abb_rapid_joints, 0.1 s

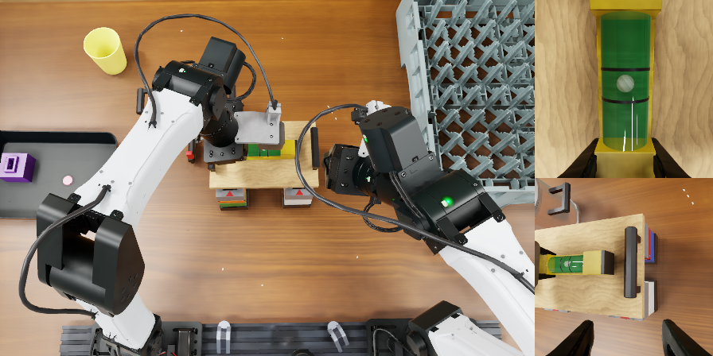R joints 29 68 62 -47 -3 34, 272 -87 226, 49 34 -80, 2 -92 -38, 44. L joints -21 106 88 -66 13 67, 328 75 142, 1 -26 -96, -100 -1 -1, 28. Camera 33 24 898, 30 0 -95, -1 -100 -1
T_ROB_R: MoveAbsJ [28.5,68.1,62.5,-47.1,-2.6,34.4], vmax, fine, tool0;
T_ROB_R: g_MoveTo 43.7;
T_ROB_L: MoveAbsJ [-20.7,106.1,88.4,-66.0,13.2,66.9], vmax, fine, tool0;
T_ROB_L: g_MoveTo 28.4;

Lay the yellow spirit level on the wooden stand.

T_ROB_R: g_MoveTo 44.4;
T_ROB_L: g_MoveTo 23.1;
